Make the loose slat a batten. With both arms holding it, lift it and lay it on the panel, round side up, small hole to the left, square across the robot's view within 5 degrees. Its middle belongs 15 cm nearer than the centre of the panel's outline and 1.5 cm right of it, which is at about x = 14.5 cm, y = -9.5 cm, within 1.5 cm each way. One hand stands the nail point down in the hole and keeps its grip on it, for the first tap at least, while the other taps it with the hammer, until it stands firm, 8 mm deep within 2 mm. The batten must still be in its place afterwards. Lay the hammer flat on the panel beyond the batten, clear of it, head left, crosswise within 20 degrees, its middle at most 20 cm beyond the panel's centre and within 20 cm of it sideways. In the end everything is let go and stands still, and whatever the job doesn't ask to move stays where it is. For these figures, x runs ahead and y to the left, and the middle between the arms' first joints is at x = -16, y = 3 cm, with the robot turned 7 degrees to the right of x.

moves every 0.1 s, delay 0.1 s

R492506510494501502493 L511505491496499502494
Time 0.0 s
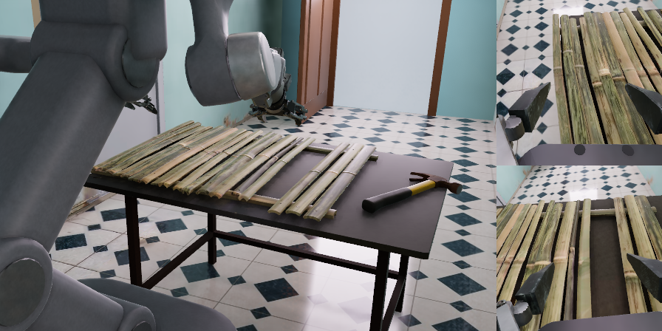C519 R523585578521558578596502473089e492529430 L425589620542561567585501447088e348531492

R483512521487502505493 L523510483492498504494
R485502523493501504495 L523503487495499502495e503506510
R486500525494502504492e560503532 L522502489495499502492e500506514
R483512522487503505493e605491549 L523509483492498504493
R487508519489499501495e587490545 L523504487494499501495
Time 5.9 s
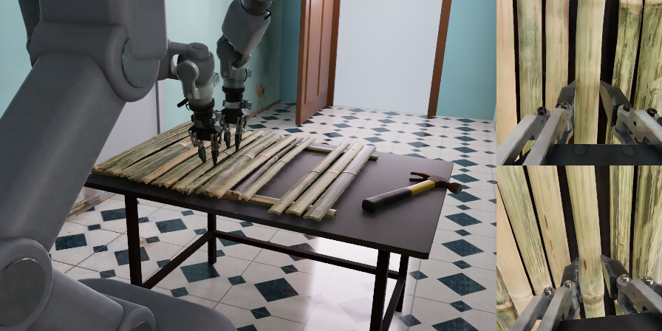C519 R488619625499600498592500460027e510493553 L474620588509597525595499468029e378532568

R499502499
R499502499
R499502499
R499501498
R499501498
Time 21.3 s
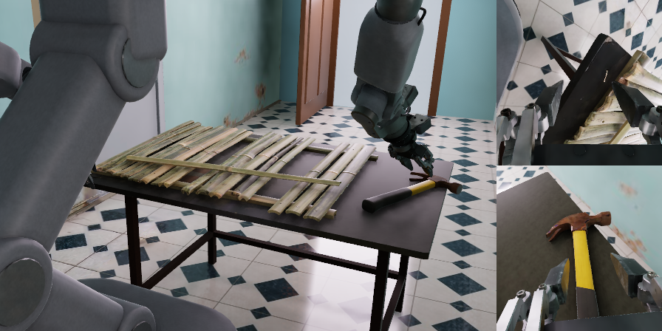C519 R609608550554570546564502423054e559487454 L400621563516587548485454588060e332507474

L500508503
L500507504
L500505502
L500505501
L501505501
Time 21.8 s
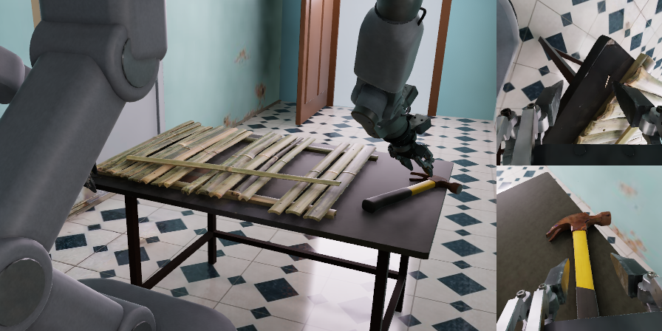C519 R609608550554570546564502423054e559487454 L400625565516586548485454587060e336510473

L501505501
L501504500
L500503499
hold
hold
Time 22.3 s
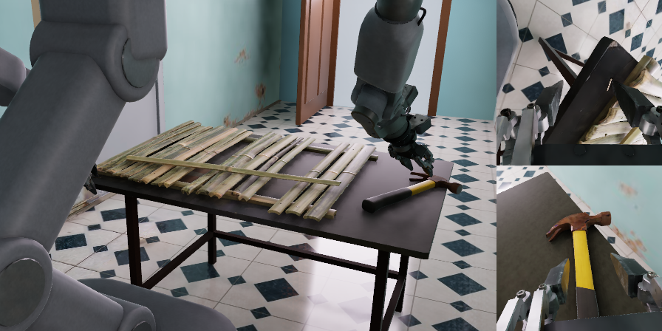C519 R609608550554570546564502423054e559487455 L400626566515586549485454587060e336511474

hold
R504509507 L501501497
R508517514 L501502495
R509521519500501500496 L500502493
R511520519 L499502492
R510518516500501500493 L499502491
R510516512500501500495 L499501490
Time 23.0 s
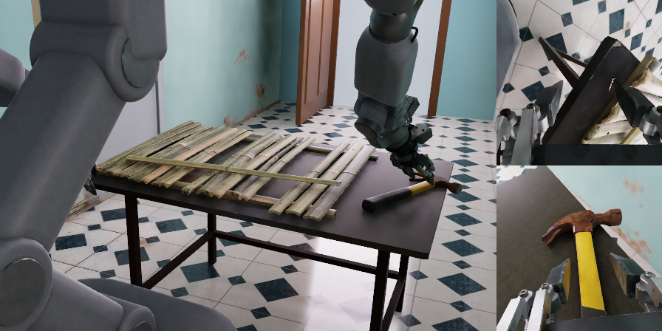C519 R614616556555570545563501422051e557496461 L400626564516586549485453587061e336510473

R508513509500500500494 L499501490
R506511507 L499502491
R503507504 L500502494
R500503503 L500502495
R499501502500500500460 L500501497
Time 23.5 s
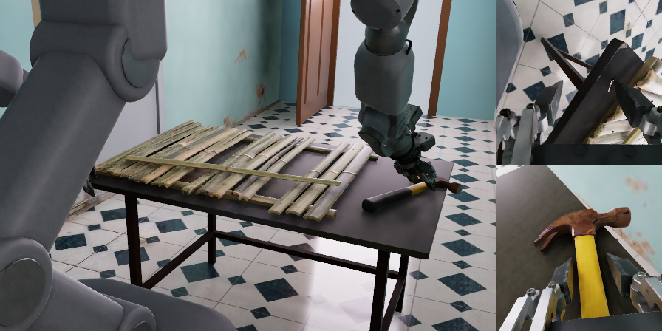C519 R617621559555570545563501422044e555501466 L400626562516586549485453587061e336509472

R499500502500500500460 L501501499
R498500502500499500466 L501500499
R499500501500499500475 L501499500
R499500501500500500475 L501496499
R499500501500500500475 L500493499
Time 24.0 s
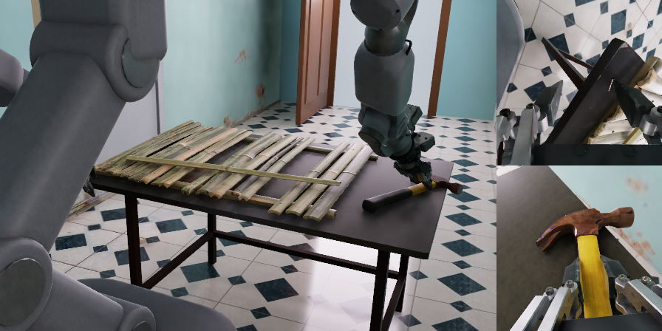C519 R617621559555570545563501422025e555501466 L400626562515586548485454587061e336509472

L499492498493501500500
L499492497486503499500
L500488506487503499493
L500488507488503499493
R499490501 L501489506487503499478e498511516
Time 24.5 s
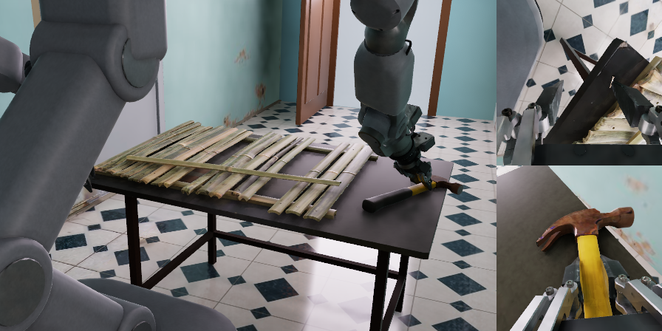C519 R617621559555570545563501422025e555501465 L400623560518594530488471595058e330510479

R499480500 L498490509488503499482e503514514
R503472501 L499491513490502499468
R506472501 L498494514491502500477
R505479503 L499496511495501500485
R504482504 L499499509496501500488e511512503
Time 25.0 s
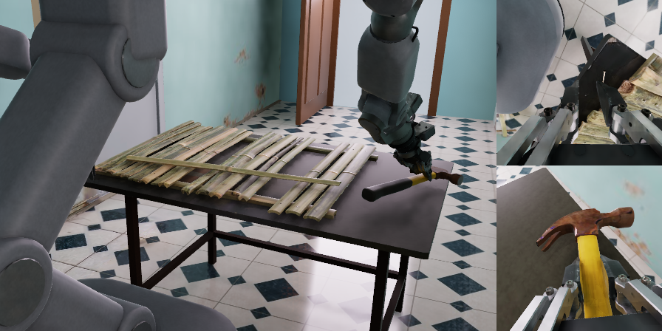C519 R616614558554571544563500422025e557495462 L399619563520597510492492599021e329515489

R504483503 L499501505495501500491e515514500
R506482503e501495492 L499501510497500500494
R506484503e500496493 L498501507497500500500
R505486503 L499501505497500500500
R504490501 L498502506e511509500
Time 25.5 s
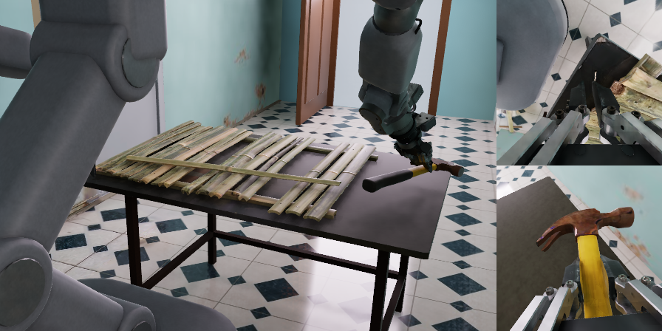C519 R615609559554571545563500423025e558493460 L399620565521598503493499600011e332520492

R504493502 L498503507e513509496
R504495502 L499503507
R505495502 L498502505
R505495502
R505495502
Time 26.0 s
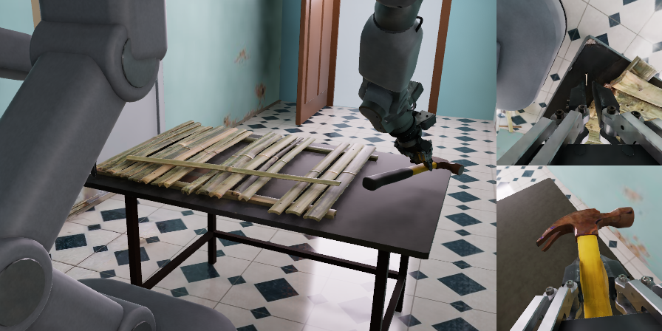C519 R615608559554571545563500423025e558492459 L399620568521598502493500600011e335523493

R504496501
R503497500
R502498500
hold
hold
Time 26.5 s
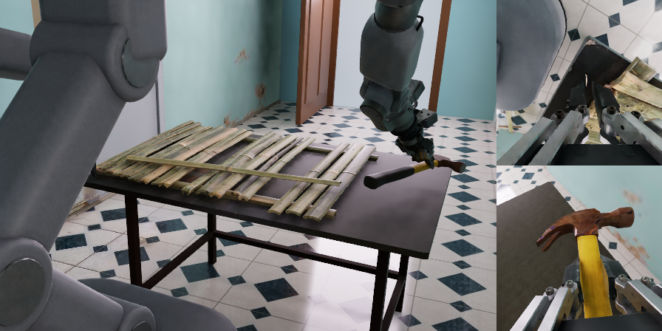C519 R616607559555571545563501422025e558492459 L399621568521598502493499600011e335523493

hold
L502502500
L503505499
L504506499500499500500
L503504499e510505495
L502504500e509504495
L501505501
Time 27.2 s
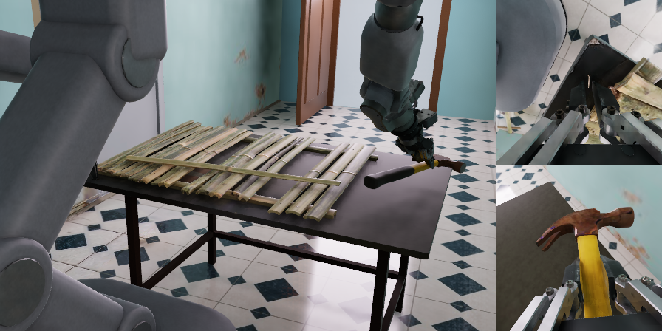C519 R616607559555571545563501422025e558492459 L400623567520598502493500600011e337524492

L500503502
L499503501
L499503500
L498503500
L498503500
L499503500
L499503500
L498503500
L498503500
L499503500
L499503500
L498503500
L498503500
L498503500
L499503500
L499503500
L498503500
L498503500
L498504500500500500489
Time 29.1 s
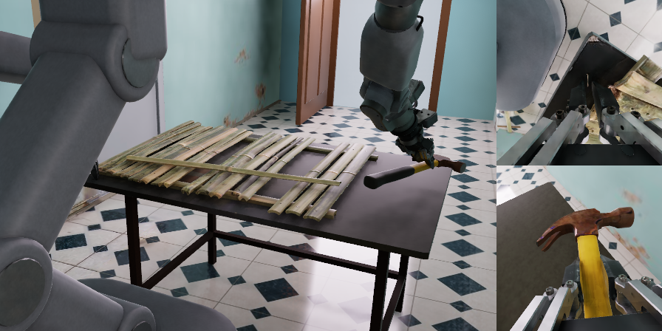C519 R616607559555571545563501422025e558492459 L400623568521598502493500600011e339525491

L498504500500500500489
L498503500500499501495
L498502500
L498502500
L498502500
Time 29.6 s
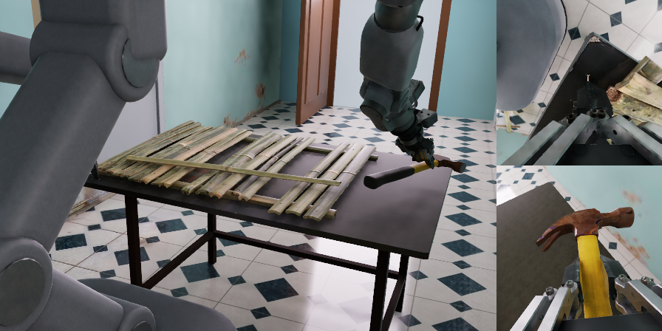C519 R616607559555571545563501422025e558492459 L400623568521598502492500600000e339525491

L498502500
L498502501
L498502501
L498502500
L498502500
L498502500
L498502500
L498502501
L498502501
R492490501 L498496500
R483479502 L498491500
R477474505 L500483500
R476474506 L501478501
R474477505502499501490 L501476502
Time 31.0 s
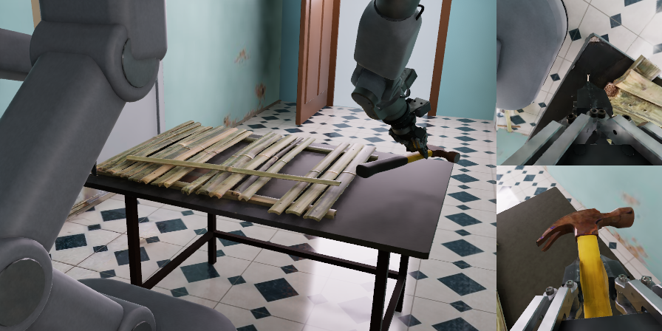C519 R612600559555570544562500422025e560488457 L400621567520598502492500600000e338524491

R472479505502498502490 L501476502
R468487504503496503490 L502484502502504498500e498497497
R466492505505495504490 L503492502503507497500e498496496
R465498503506495506490 L503497501504509496500
R464500502506494506490 L505496502505511496500
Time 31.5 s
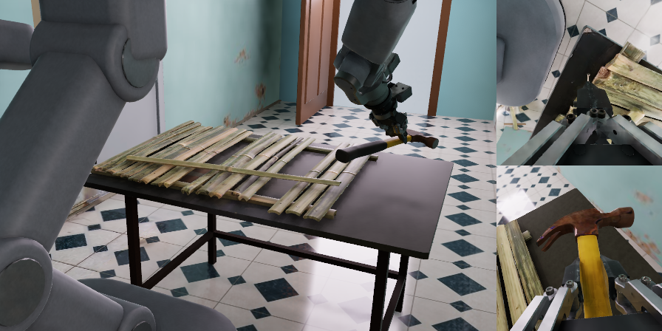C519 R596591562550570552566509425025e561480452 L400612568523597503499497600000e335521490

R465501500505494505490 L504496501505512496500
R464502500505495506490 L505496501506512495500
R463502501505495506490 L504497501506512496500
R463502501505494506490 L504497500506512497500
R463502501505494506490 L505497501506512496500
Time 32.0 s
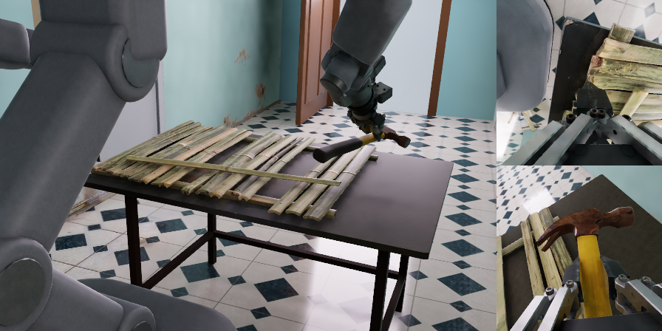C519 R579589563538567563571523433025e560477449 L402611570531595508519486597000e330517490

R464502500505494507490e497500493 L505497499506512496500
R463501501505494507490e497501493 L504497500507512497500
R464500501505495507490 L504497499507512497500
R464499503505495507490 L505498499507511496500
R464500503505494507490 L504498499507511497500
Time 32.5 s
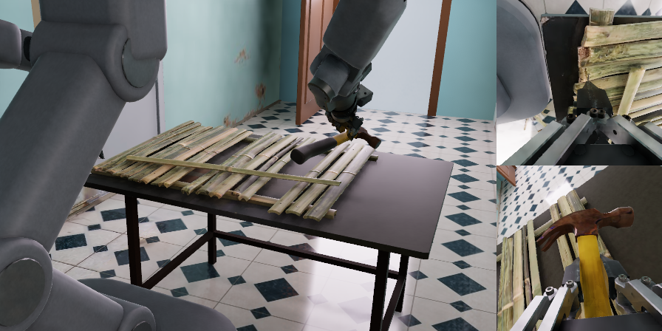C519 R562589564524564573573537443025e560476446 L405609571539591513538471588000e324512492

R463501502505494507490 L504498499507512497500
R462502501505495507490 L505497499507512497500
R461501502505495507490 L504499499507511498500
R460501502505494508490 L505498499508511497500
R461500502504494508490 L505498499508511497500
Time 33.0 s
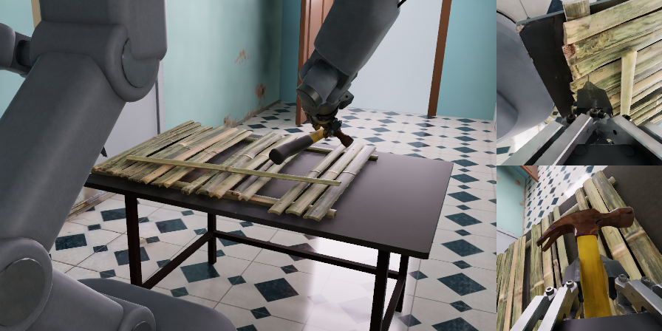C519 R548588566512560579574549453025e559477446 L407609572546587516552459575000e320508493

R462501502504494508490 L503499498508511498500
R461500502504494508490 L505498499508511498500
R461501501504494508490 L505498498508510498500
R461501501504494508490 L505498499509510498500
R461501502504494509490 L504499498508511498500
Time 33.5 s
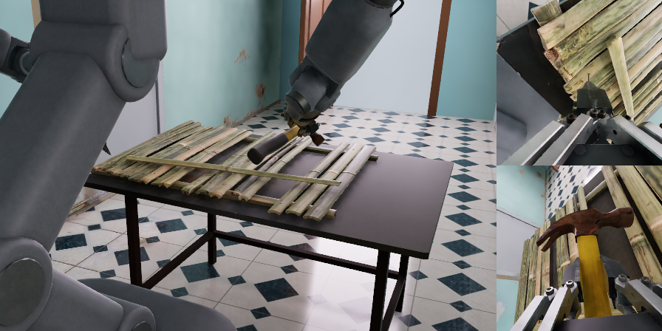C519 R529587567495553585571562466025e558481445 L409607573554582522563444554000e316504496

R462501501504494508490e493516496 L504499498508510498500
R462501501504494508490e492517496 L504499499509510498500
R462500502503494509490 L505499497509510498500
R463499503503494509490 L505499499509510498500
R464497504504495508490 L505499499509509498500
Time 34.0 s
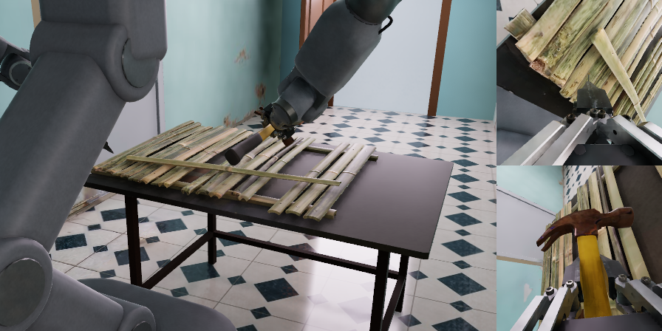C519 R513587568481546586565572476025e555487445 L411607574560576525569435533000e313502498

R462499503504495509490 L504499499510509499500
R460499502503494509490 L505499499510509499500
R461499501503494509490 L505499499510509498500
R461497503503493509490 L505499500510509498500
R461498504503493509490 L504500501510508499500
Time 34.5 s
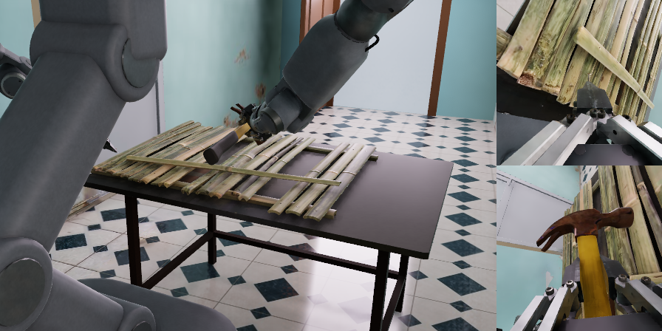C519 R494586569466537586555582487025e552495445 L414606574567569528570429505000e311500502

R462497504503494509490e487522501 L505499501511508499500
R462497503503494509490e486522501 L505499500511508499500
R462496503503495509490 L505499500511508499500
R462496503503494509490 L505499501511508499500
R460496503502494510490 L505500501511507500500
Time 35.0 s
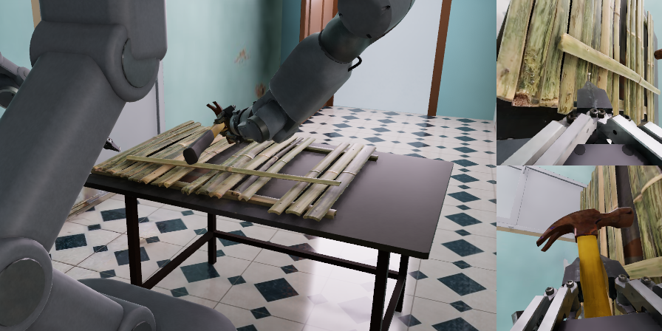C519 R480585570454529584546589494025e547504447 L415605575572562532569430482000e310500504

R461496503502494510490 L505500501511507500500
R461495503503494510490 L506499500511507499500
R461496503503494510490 L504499501511507499500
R461496503502493509490 L504500501512507499500
R460495503502493509490 L504500501512507500500e504506498
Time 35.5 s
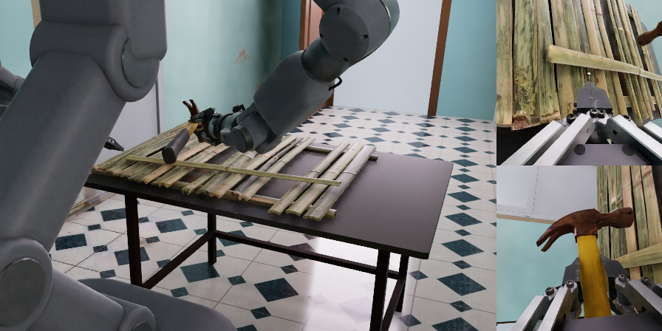C519 R461585571441517579531595502025e541514451 L418605576577554535564437456000e311502506

R461494504502494510490e481521508 L505500501512506500500e505507496
R460495503501494510490e480522509 L505498503512505499500
R462495503501494510490 L505499502512505500500
R462494502501493510490 L505500501512505500500
R460493503501493510490 L506500501512505499500
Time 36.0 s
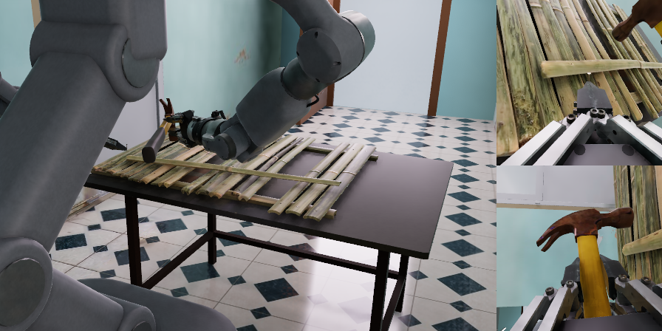C519 R444584573432507573516599505025e533523456 L420605577581546538558450436000e313505506

R463493503501494510490 L504501501511505500500
R473494501501496507490 L503501500507503500500
R478495501501497506490 L503499501506502500500
R479495500501496506490 L504499500506502500500
R478494500501496506490 L503499501505502500500
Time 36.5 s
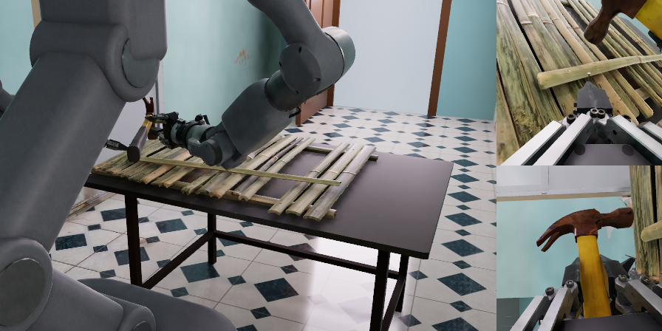C519 R432583574427499568505600507025e527529461 L421605578583539539554461425000e315507506

R481494500501497505490e488508504 L502499501504502500500
R483494500500497504490e489507502 L502499501504501499500
R489494500500499504490 L502499500
R494495500 L503500500506502500500
R495495499 L505499501511504500500
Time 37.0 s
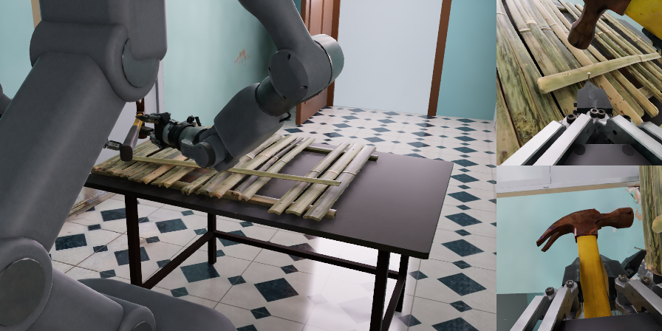C519 R427583574424496565501600507025e523532463 L422605578584536540552467421000e316509505

R494494499 L505500502513504500500
R494493499 L504500502513503501500
R495495499 L504500503513503501500e513512489
R497497499 L505500502513503500500e515513487
R498498499 L503500505511501500500
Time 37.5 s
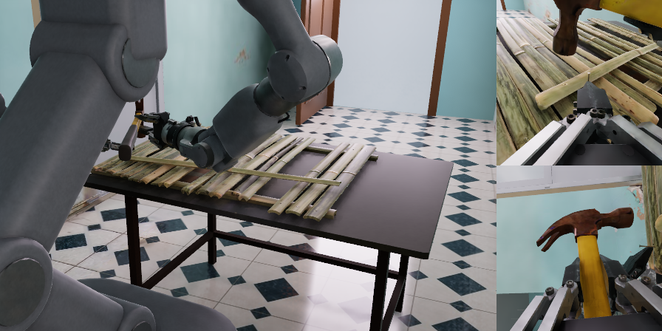C519 R426582574424495565500600507025e523532463 L424605578587529541546486412000e320513504

R499499499 L501500505509501500500
L501499503504500500500
L500500503e503502496
L501498501
L501498500
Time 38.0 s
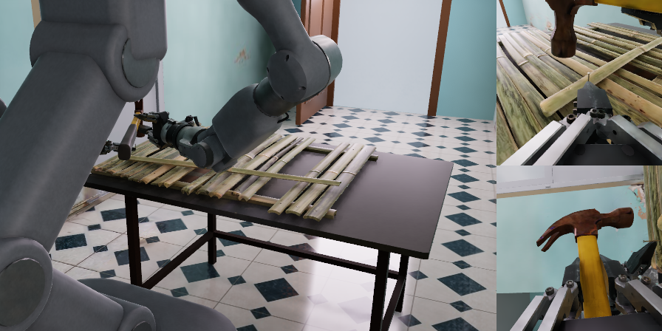C519 R426582574424494565499600507025e523532463 L425605579587524543545497411000e324517501

hold
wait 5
L502501506
L504503512
L506503516
L506504514
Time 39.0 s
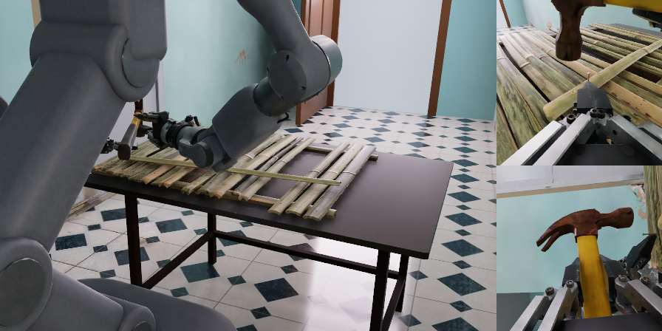C519 R426582574424494565499600507025e523532463 L426605582587524543545497411000e325518502

L506504513e513512500
L506505513e514512499
L502503511
L499506506
L500510501
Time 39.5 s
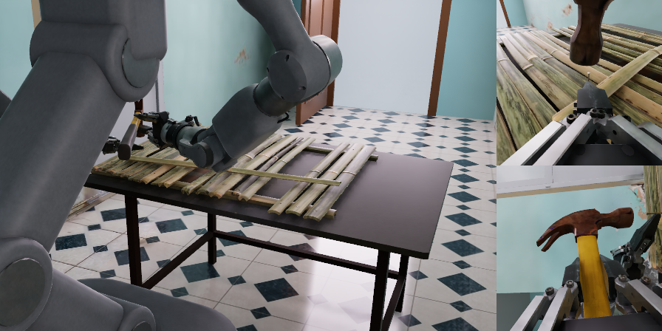C519 R426582574424494565499600507025e523532463 L429607588587524543545497411000e329522503

L501508501
L501506500e510507495
L500506500e511507494
L499507501
L499507501
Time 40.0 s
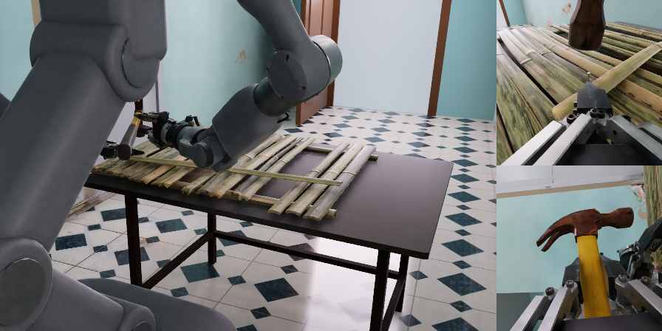C519 R426582574424494565499600507025e523532463 L429610588587524543545497411000e333525502

L500506500
L499505499
L500503498e507504496
L501502499e507503495
hold
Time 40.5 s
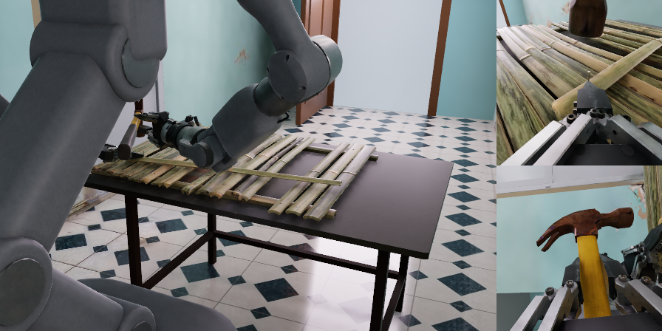C519 R426582574424494565499600507025e523532463 L429612587587524543545497411000e335526502

hold
hold
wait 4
L500498500500500500514
L500496500501500500511
L502495500501500500509
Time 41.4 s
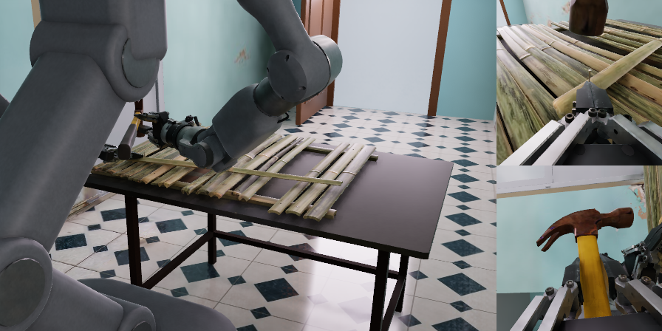C519 R426582574424494565499600507025e523532463 L428613587587524543545497411005e336526501

L504496501
L503498501
L501499501e505502496
Le504502496
hold
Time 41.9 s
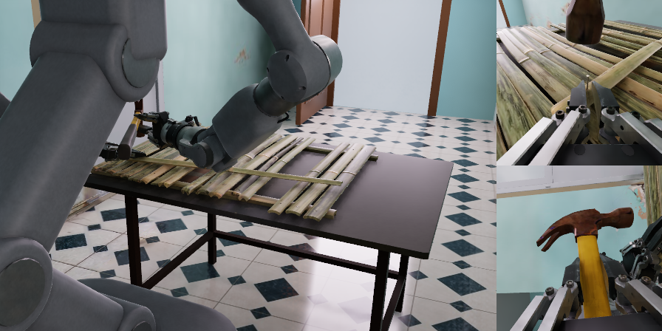C519 R426582574424494565499600507025e523532463 L430611588587524543544498410011e336527500

hold
hold
hold
L500501499500500500490
L500502499500500500490
L500501500500500500495
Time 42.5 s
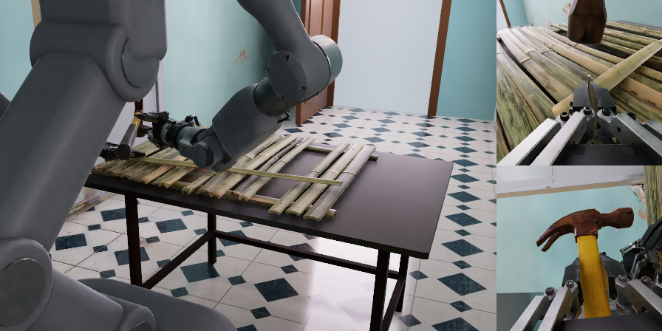C519 R426582574424494565499600507025e523532463 L429612588587524543545498411003e337527500

hold
L501501500
L501502500
L501502500
Le505502497
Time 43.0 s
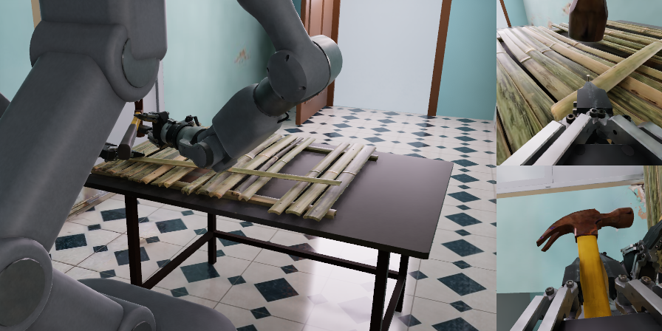C519 R426582574424494565499600507025e523532463 L429612588587523543545498411000e337527500

Le505502497
hold
hold
hold
R507499500
R514497500
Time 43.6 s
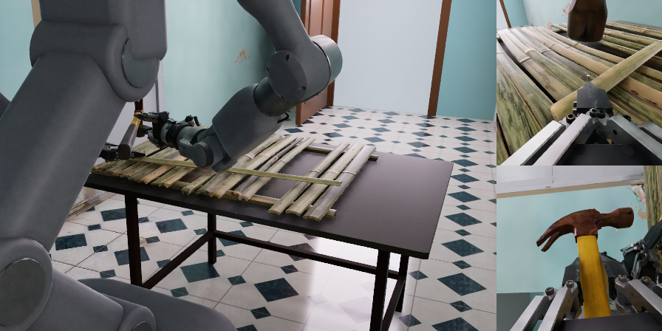C519 R426582574424494565499600507025e522532464 L430612588587523543545498411000e338527499

R512525501
R506552503
R501546502
R500520501
R502479502
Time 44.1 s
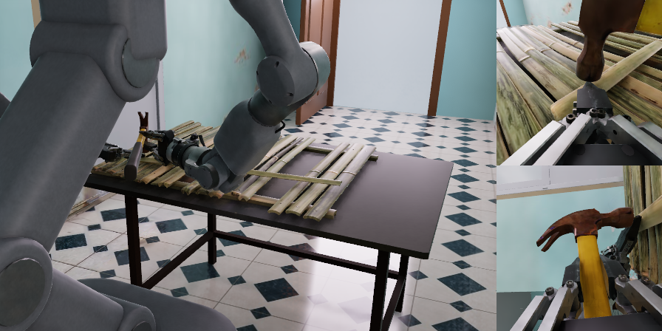C519 R429593573424493565497600508025e519535467 L429612588587524543545498411000e338528499

R502452500
R501457500e512489479
R499479501e500498490
hold
R501502501
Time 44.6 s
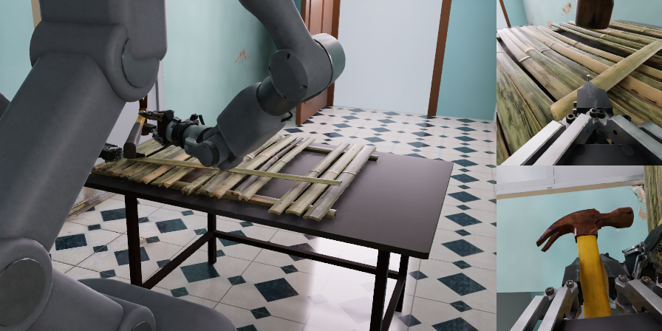C519 R429581574424494565498600507025e523532462 L429612588587524543545498411000e338528499

R501501502
R501501501
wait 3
R500532501
R500564501
R501554500
R501522500
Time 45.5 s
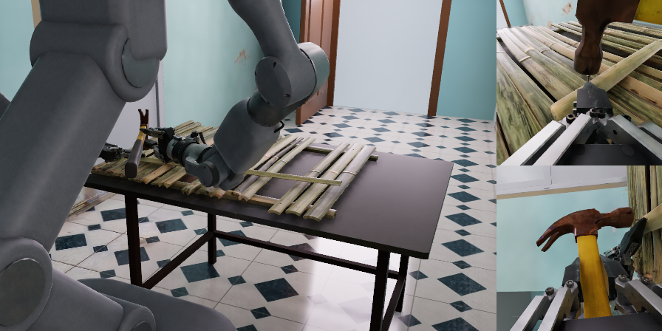C519 R429593574424492565497600509025e518535466 L429613588587524543545498411000e338528499

R502481500498500497490 L501497500
R503450497498500497490 L501497500
R503454497e515487475 L501498501
R498475499502499502490e500497489 L501498501
L501499501
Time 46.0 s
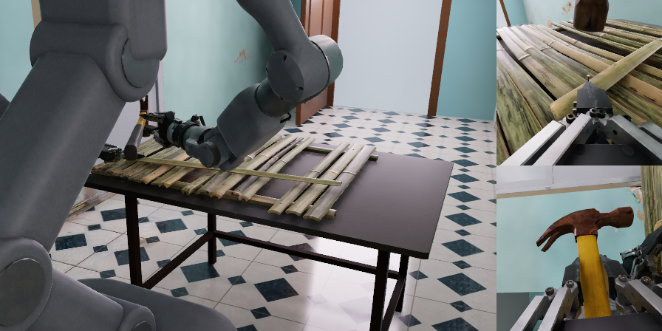C519 R429582574424495565499600508025e522532461 L429613587587524543545498411000e338527499

L501499501
hold
hold
hold
L500500501500500500509
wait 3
